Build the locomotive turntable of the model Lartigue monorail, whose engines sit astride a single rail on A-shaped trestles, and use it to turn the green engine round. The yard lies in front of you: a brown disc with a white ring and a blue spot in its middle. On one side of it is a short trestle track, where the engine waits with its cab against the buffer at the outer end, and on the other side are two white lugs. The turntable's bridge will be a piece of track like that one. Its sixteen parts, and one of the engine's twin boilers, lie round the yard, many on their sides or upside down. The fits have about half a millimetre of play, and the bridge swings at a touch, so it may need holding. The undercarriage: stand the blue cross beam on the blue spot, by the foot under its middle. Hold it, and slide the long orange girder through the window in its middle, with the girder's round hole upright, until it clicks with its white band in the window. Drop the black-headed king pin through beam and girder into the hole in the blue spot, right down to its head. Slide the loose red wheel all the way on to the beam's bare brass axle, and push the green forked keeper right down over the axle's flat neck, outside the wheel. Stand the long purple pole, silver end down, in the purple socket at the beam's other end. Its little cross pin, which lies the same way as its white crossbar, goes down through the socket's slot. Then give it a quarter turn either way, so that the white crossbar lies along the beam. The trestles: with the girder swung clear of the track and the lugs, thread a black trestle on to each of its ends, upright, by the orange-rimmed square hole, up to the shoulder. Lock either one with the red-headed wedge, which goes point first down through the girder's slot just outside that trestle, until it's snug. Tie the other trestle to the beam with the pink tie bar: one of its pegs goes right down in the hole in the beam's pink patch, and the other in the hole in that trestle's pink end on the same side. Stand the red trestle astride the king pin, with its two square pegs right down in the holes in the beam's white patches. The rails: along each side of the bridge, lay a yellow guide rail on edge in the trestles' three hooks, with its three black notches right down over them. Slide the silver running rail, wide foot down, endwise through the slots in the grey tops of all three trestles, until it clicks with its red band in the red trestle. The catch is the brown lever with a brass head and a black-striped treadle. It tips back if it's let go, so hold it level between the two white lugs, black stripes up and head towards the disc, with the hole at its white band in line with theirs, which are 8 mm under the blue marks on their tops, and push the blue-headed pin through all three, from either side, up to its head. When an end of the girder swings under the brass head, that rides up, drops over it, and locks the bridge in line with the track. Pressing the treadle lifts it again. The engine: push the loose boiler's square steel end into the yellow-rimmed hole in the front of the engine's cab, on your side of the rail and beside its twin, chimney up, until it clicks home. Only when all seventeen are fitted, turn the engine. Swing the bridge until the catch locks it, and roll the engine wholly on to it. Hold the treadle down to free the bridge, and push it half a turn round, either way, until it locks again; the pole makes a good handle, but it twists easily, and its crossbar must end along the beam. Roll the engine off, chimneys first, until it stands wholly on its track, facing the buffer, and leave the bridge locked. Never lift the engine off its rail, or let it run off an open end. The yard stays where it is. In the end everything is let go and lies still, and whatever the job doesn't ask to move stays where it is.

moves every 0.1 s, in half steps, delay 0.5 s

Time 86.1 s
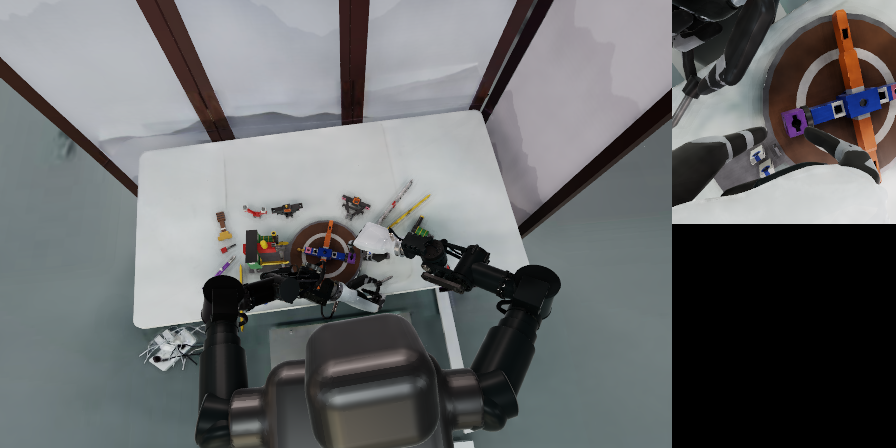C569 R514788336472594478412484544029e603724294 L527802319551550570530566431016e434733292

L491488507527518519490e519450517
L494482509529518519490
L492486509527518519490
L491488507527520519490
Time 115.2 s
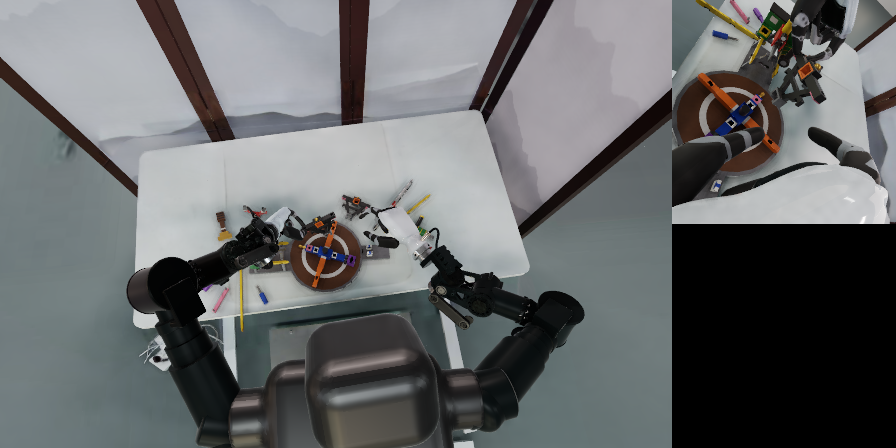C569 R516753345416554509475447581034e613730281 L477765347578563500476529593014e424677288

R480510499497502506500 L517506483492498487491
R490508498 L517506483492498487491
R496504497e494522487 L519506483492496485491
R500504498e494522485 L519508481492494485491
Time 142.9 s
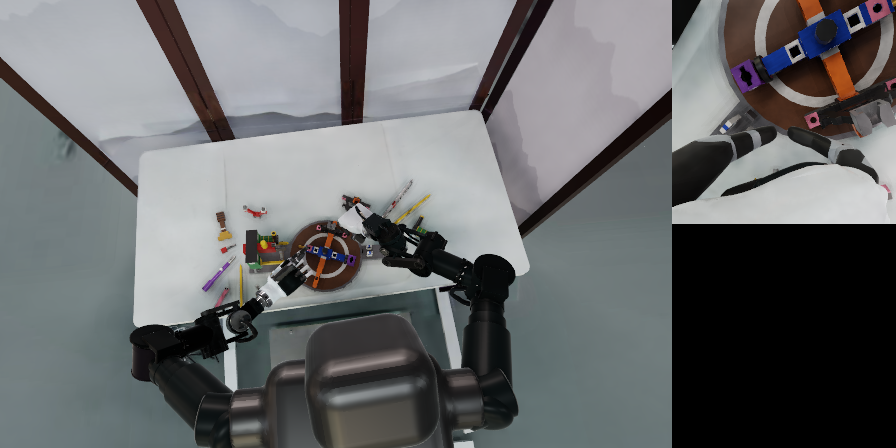C569 R508790352495598478428512569008e582731302 L476770334547432556518570569027e400734265

R498524488486514502500
R492526487486516502500
R488524486486514502500
R484524487491506503500e485502504
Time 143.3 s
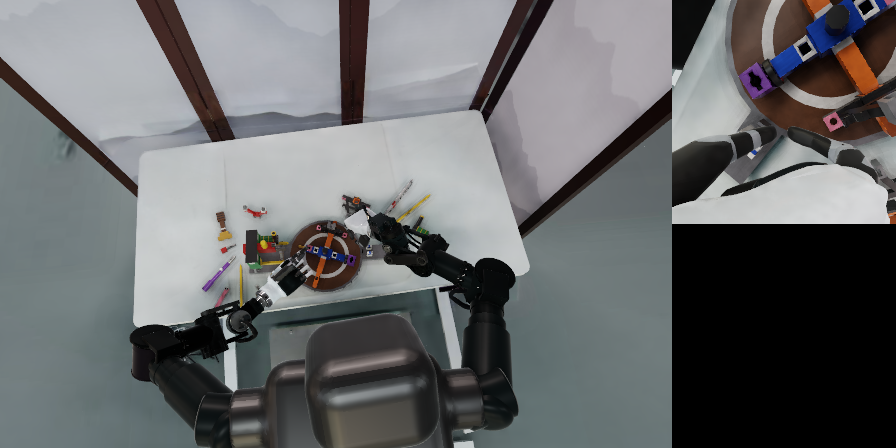C569 R511794349490594468437519575008e582733301 L476770334547432556518570569028e400734265

R482522489e489498504
R487506490
R492500485
R495500479
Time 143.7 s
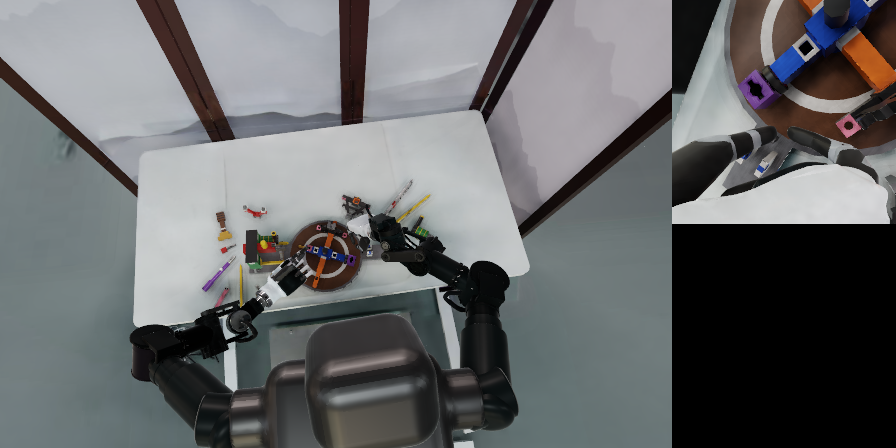C569 R511799347485590460446526580008e580736300 L476770334547432556518570569028e400734265

R500502478
R498500475
R496502477e510490504
R495502479e507484507
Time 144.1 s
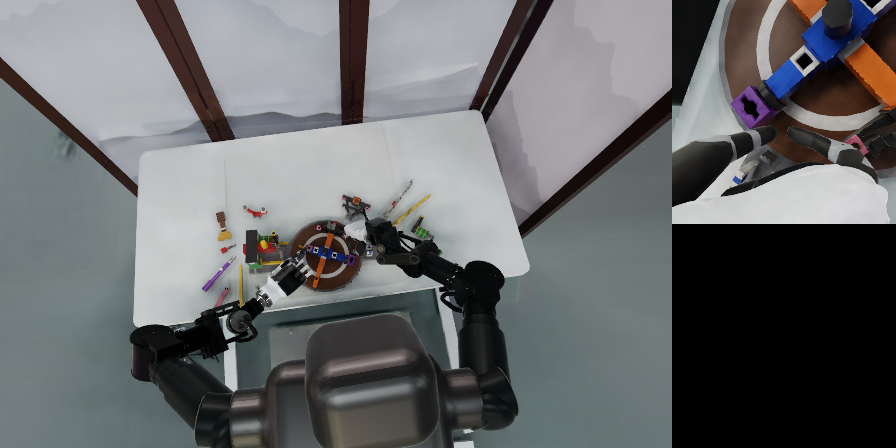C569 R509802345483589458447528580008e578737300 L476770334547432556518570569028e400734265

R497492493
R497494491
R494498489
R494500487 Le499506492
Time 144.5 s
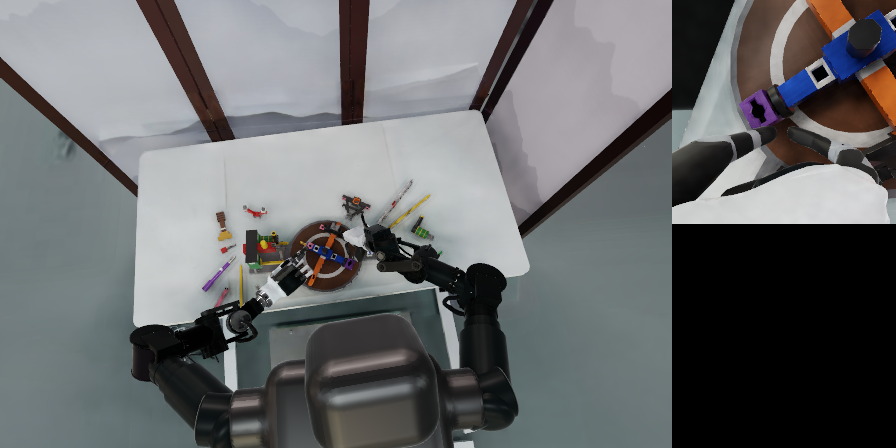C569 R508803339483589457446528580008e580738299 L476770334547432556518570569028e400734265

R494500487e498460522 Le499506492
R494492497e496458522 L498504498
R495486507
R496494499 L497498504
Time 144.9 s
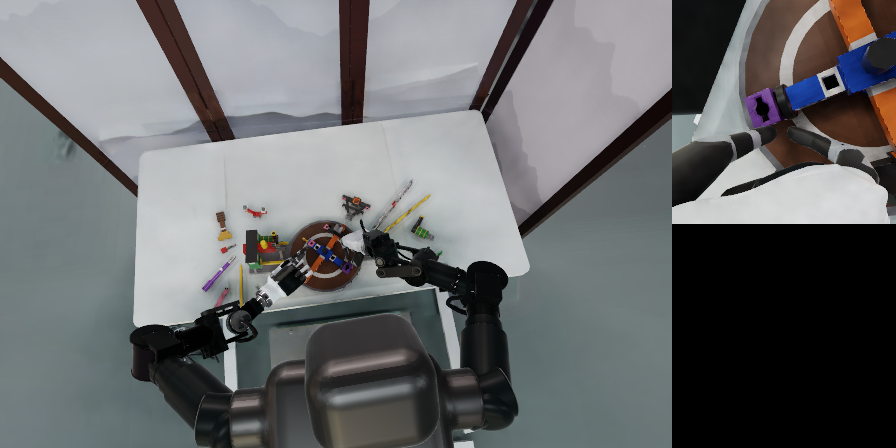C569 R507802337483589458447528580008e580735300 L476770334547432556518570569028e400734265

R497498493
R497498493e494476511
R497496495e492470515
R493490503
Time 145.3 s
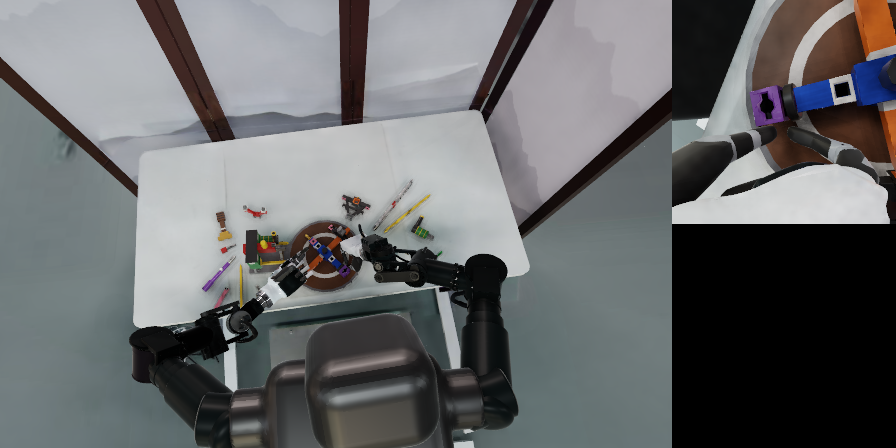C569 R506803334483589457447528580008e580731303 L476771334548432556519570569028e400735264

R494494499
R495498493
R495498493e490474513
R495500491e488466514
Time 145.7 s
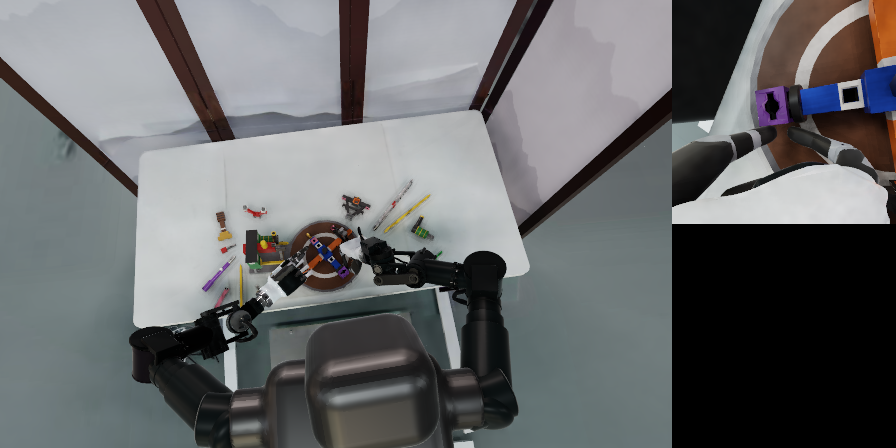C569 R506803332483589457447529580008e580728304 L476770334547432556519570569028e400735264

R490488500
R491492494
R493498493
R495498493e484472512
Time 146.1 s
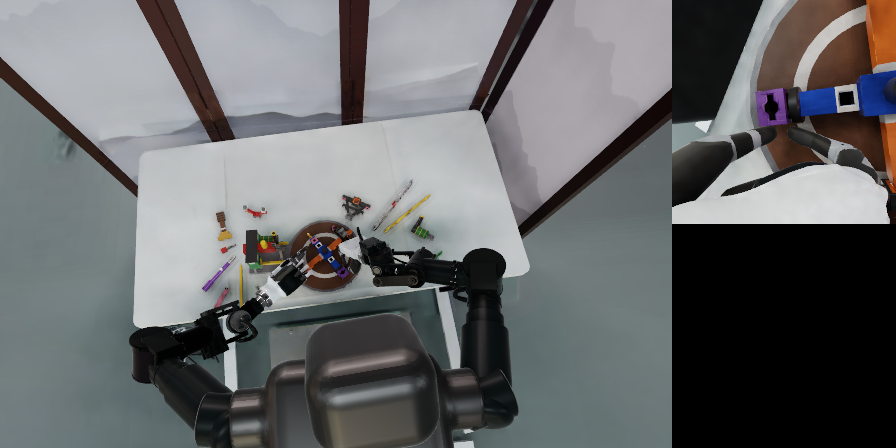C569 R505803331483589457447529580008e579726305 L476770334547432556519570569028e400735264

R497500495e486470510
R491488507
R494494501
R496498499
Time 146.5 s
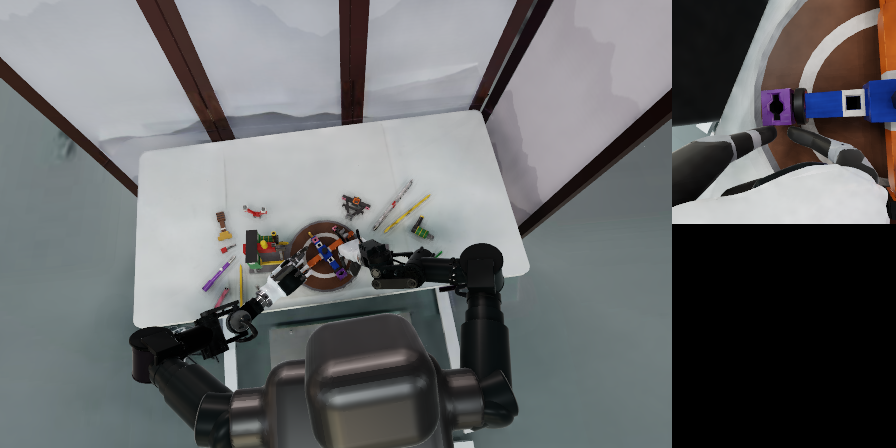C569 R505803330483589458447528580008e578722307 L476770334547432556519570569028e400735264

hold
hold
hold
hold
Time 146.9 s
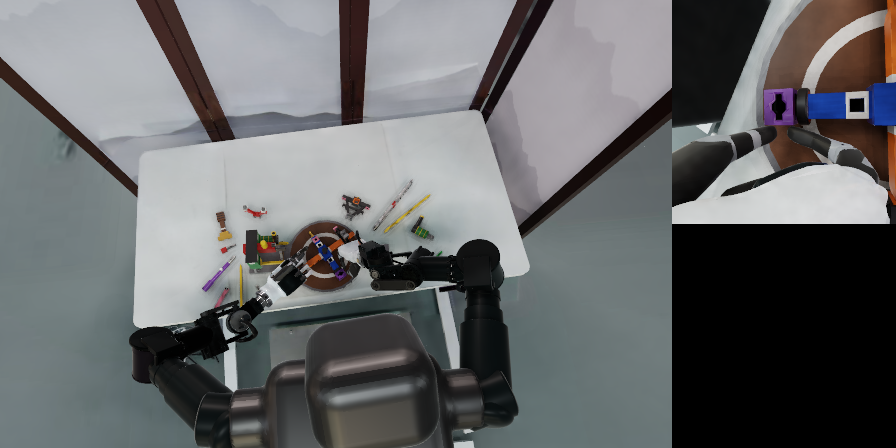C569 R504803329483589458447528580008e576719308 L476770334547432556519570569028e400735264

R508492501
R517486505
R527482508
R527482508e511456506
R527482508e507448507
R521472518
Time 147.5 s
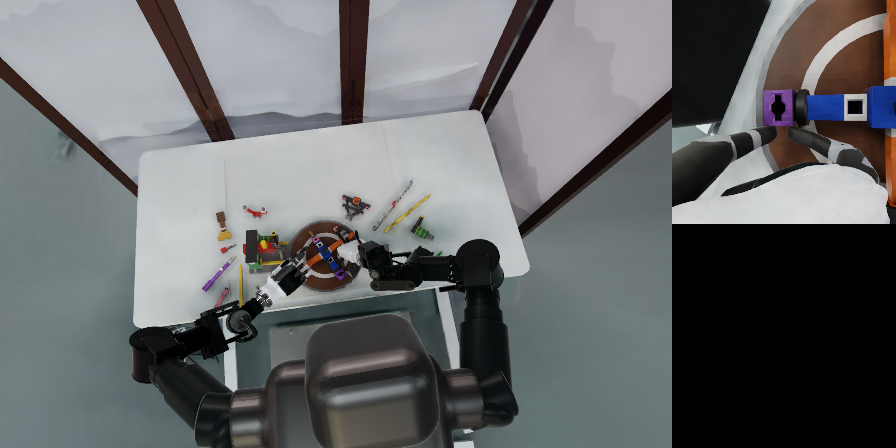C569 R504802329483589458446528580008e576718308 L476770334547432556519570569028e400735264

R524480512
R529490507500502500515
R532494505500500500515e510466500
R534496505500500498507e508462499
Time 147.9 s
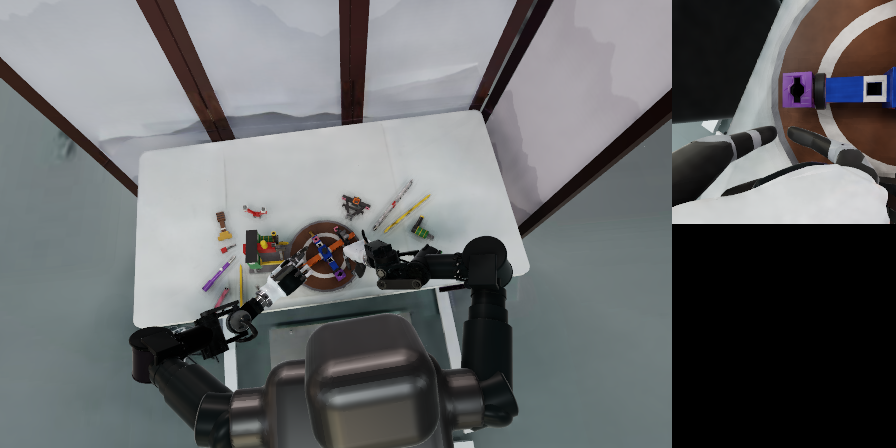C569 R509800329484589457447529579008e579714308 L476770334547432556519570569028e400735264

R526486512
R531492507
R534496505
R532496505
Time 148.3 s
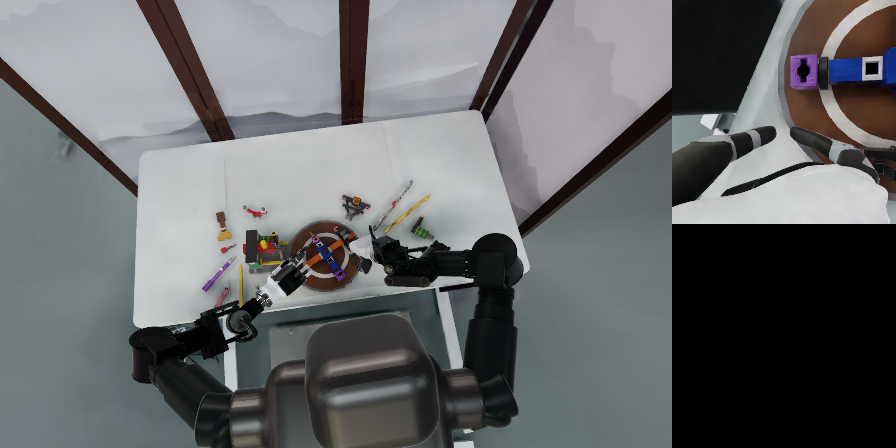C569 R514797330483589457447529580013e582709308 L476770334547432556519570569028e400735264

R530496505e511476496
R532498503502502500515e509474495
R527492508504502503515
R530496505502502500508
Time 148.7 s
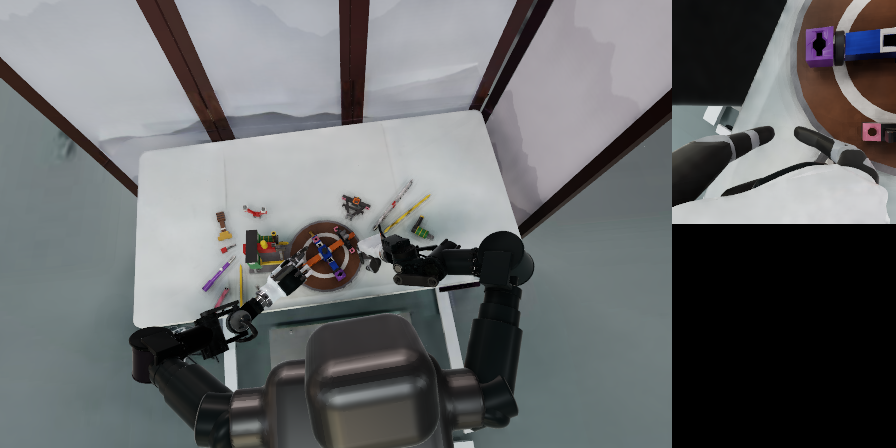C569 R519796331484589457447528580015e585704307 L476770334547432556519570569028e400735264

R532498505
R532498503504502501500
R534498503
R532500501
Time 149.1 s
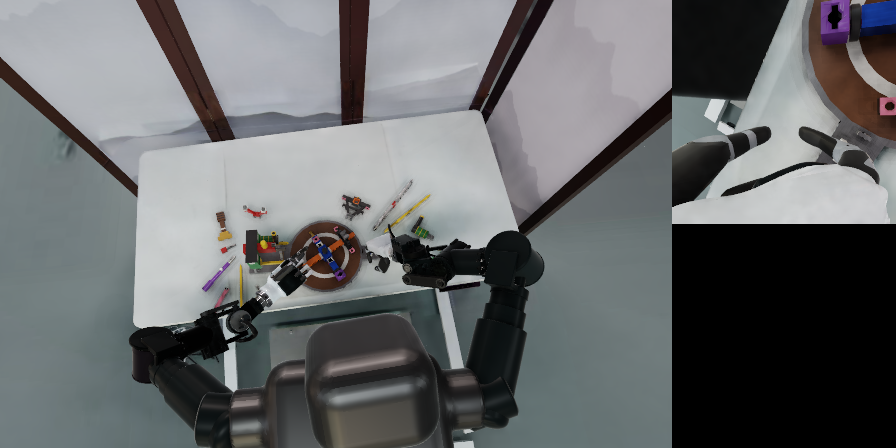C569 R525796331483589458447528580024e588700306 L476770334547432556519570569028e400735264

R530502501502502500500
R533502499502504500515
R533502499502504500515e514488490
R534502502504504499508e514488490
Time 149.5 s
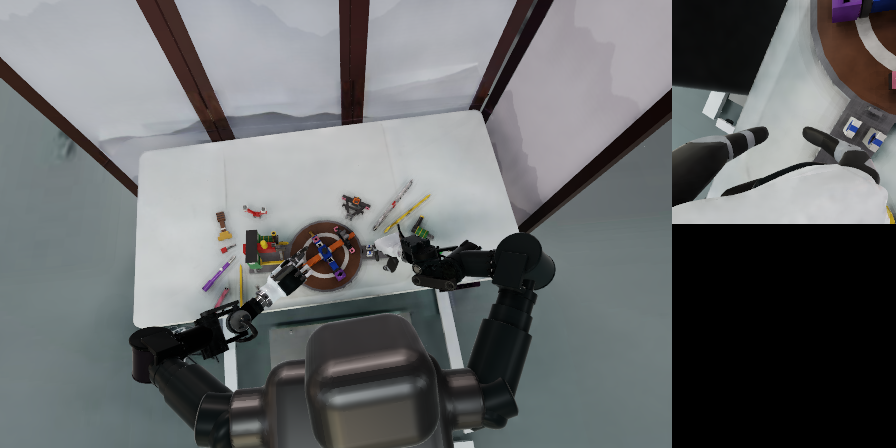C569 R531795332483590460447526581027e592699305 L476770334547432556519570569028e400735264

R528496504
R532500503504502501500
R532500503
R535502500502504500500
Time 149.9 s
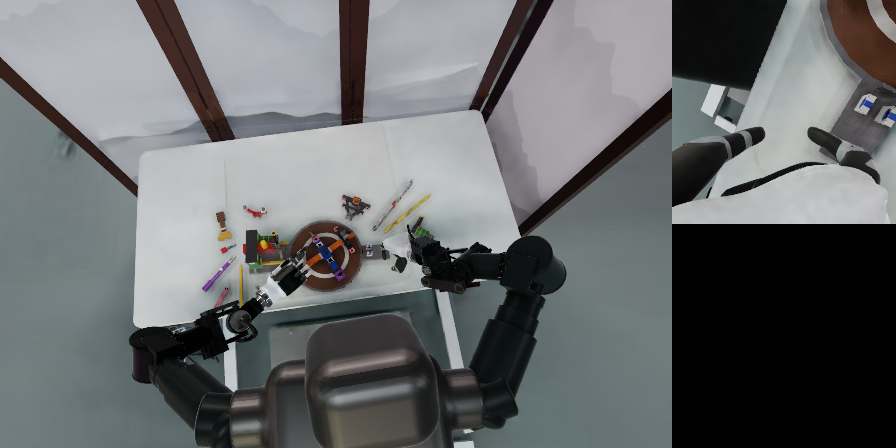C569 R537796332482590461449525582036e596698302 L476770334547432556519570569028e400735264

R533502499
R531504499502504500500
R533504499504504501500
R533504497504504501500
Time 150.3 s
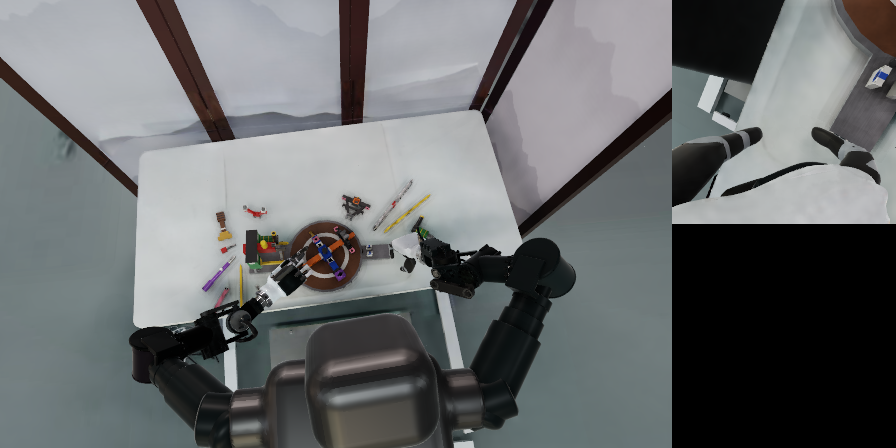C569 R542795332482592464449522583038e599697300 L476770334547432556519570569028e400735264

R533504497
R533504497502504500500
R535504500504504499500
R535504500504504499500
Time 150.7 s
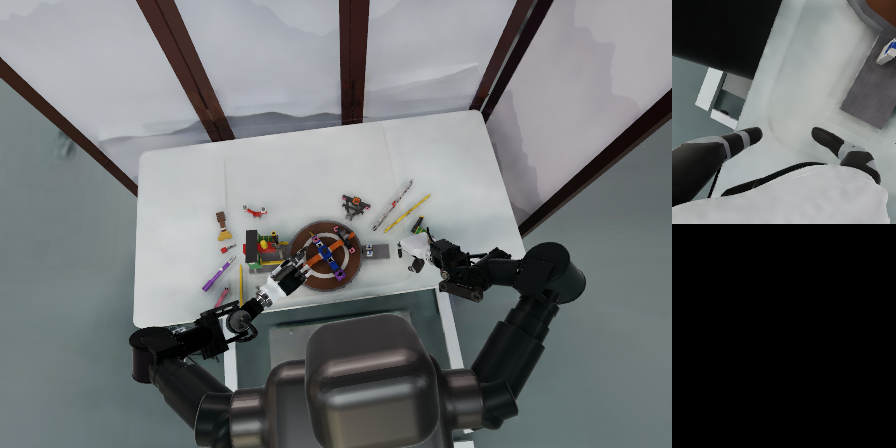C569 R548795333481592467451520585039e603696298 L476770334547432556519570569028e400735264

R531502499
R531504497502504500500
R533504499504504501500
R535506498504504501500
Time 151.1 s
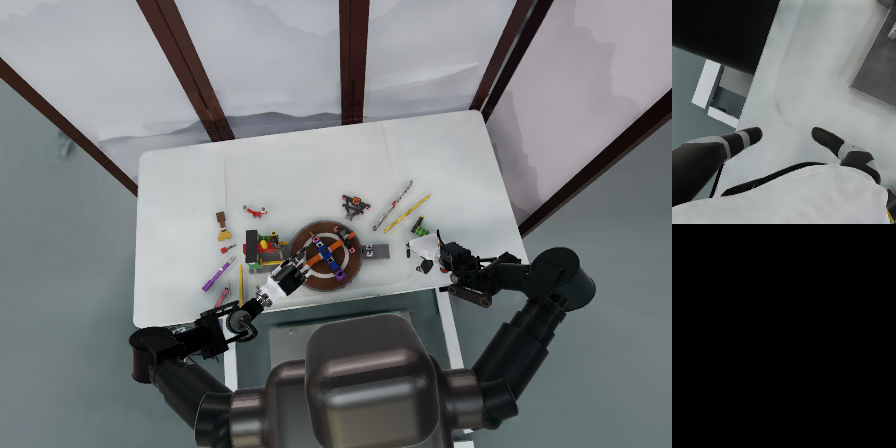C569 R554796333480593470453518586039e606696295 L476770334547432556519570569028e400735264

R535506498504504501500
R535506498504506499500
R535506500504506499500
R533506497504504501500
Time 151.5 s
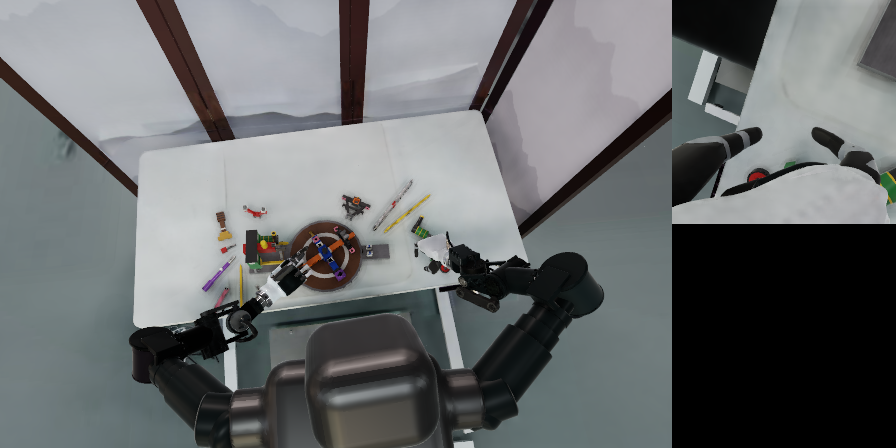C569 R560796333479594473454515588039e609696292 L476770334547432556519570569028e400735264

R533506497504504501500
R535508500504506499500
R533510499506506499500
R531512497506504499500
